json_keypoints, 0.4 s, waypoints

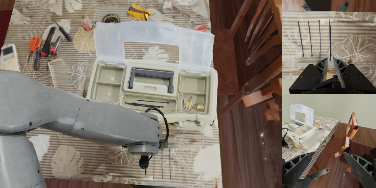R 256 -395 266, 77 31 -56, 39 -92 3, 78. L 263 50 19, 0 0 -100, 0 100 0, 14. Camera 161 10 859, 33 7 -94, 2 -100 -6
{"right": {"points": [163.9, -432.4, 333.3, 236.9, -349.7, 265.0, 275.4, -440.2, 267.5]}, "left": {"points": [263.3, 49.3, 138.5, 263.4, 66.5, 18.6, 263.3, 32.9, 18.5]}}

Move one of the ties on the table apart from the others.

{"left": {"points": [262.5, 49.1, 132.8, 262.5, 66.8, 12.9, 262.3, 32.4, 12.8]}}
